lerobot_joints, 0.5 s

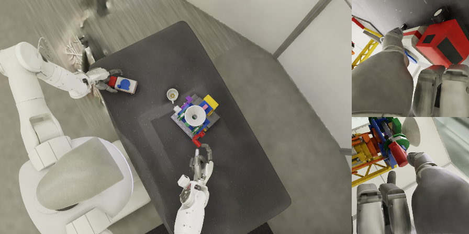R joints 79 -61 -15 99 12 3 17, 488 -107 251, 14 92 36, -70 -17 70, 34, tips -50 -76 196, -46 -116 195, -23 -77 97, -4 -81 91, 15 -88 82. L joints 144 -71 -123 111 -33 -56 19, 299 412 47, 41 -42 -81, 71 70 0, 85, tips -56 51 200, -56 151 198, -21 75 100, -1 76 94, 18 83 84. Camera 385 -87 1322, 8 14 -99, 87 -50 0
{"right_j1.pos": 78.8, "right_j2.pos": -61.1, "right_j3.pos": -14.6, "right_j4.pos": 99.1, "right_j5.pos": 11.9, "right_j6.pos": 3.3, "right_j7.pos": 16.8, "right_grip.pos": 36, "right_thumb_x.pos": -49.7, "right_thumb_y.pos": -75.9, "right_thumb_z.pos": 196.3, "right_index_x.pos": -45.6, "right_index_y.pos": -115.8, "right_index_z.pos": 195.2, "right_middle_x.pos": -23.1, "right_middle_y.pos": -77.4, "right_middle_z.pos": 96.7, "right_ring_x.pos": -3.6, "right_ring_y.pos": -80.5, "right_ring_z.pos": 90.8, "right_little_x.pos": 15.5, "right_little_y.pos": -87.7, "right_little_z.pos": 82.0, "left_j1.pos": 144.1, "left_j2.pos": -71.4, "left_j3.pos": -122.6, "left_j4.pos": 111.4, "left_j5.pos": -33.1, "left_j6.pos": -55.6, "left_j7.pos": 18.9, "left_grip.pos": 86, "left_thumb_x.pos": -56.2, "left_thumb_y.pos": 51.2, "left_thumb_z.pos": 199.6, "left_index_x.pos": -56.1, "left_index_y.pos": 151.4, "left_index_z.pos": 197.7, "left_middle_x.pos": -20.6, "left_middle_y.pos": 75.4, "left_middle_z.pos": 100.5, "left_ring_x.pos": -1.0, "left_ring_y.pos": 76.1, "left_ring_z.pos": 94.2, "left_little_x.pos": 18.2, "left_little_y.pos": 82.8, "left_little_z.pos": 84.5}

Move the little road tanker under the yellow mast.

{"right_j1.pos": 82.1, "right_j2.pos": -55.0, "right_j3.pos": -18.3, "right_j4.pos": 97.7, "right_j5.pos": -4.9, "right_j6.pos": 1.6, "right_j7.pos": 12.4, "right_grip.pos": 38, "right_thumb_x.pos": -49.4, "right_thumb_y.pos": -76.5, "right_thumb_z.pos": 196.1, "right_index_x.pos": -45.4, "right_index_y.pos": -115.3, "right_index_z.pos": 195.0, "right_middle_x.pos": -23.1, "right_middle_y.pos": -77.5, "right_middle_z.pos": 96.7, "right_ring_x.pos": -3.6, "right_ring_y.pos": -80.5, "right_ring_z.pos": 90.8, "right_little_x.pos": 15.5, "right_little_y.pos": -87.7, "right_little_z.pos": 82.0, "left_j1.pos": 143.2, "left_j2.pos": -74.7, "left_j3.pos": -120.3, "left_j4.pos": 110.4, "left_j5.pos": -37.6, "left_j6.pos": -55.2, "left_j7.pos": 15.9, "left_grip.pos": 23, "left_thumb_x.pos": -52.0, "left_thumb_y.pos": 61.3, "left_thumb_z.pos": 200.3, "left_index_x.pos": -51.8, "left_index_y.pos": 141.1, "left_index_z.pos": 199.3, "left_middle_x.pos": -20.6, "left_middle_y.pos": 75.4, "left_middle_z.pos": 100.5, "left_ring_x.pos": -1.0, "left_ring_y.pos": 76.1, "left_ring_z.pos": 94.3, "left_little_x.pos": 18.2, "left_little_y.pos": 82.8, "left_little_z.pos": 84.5}
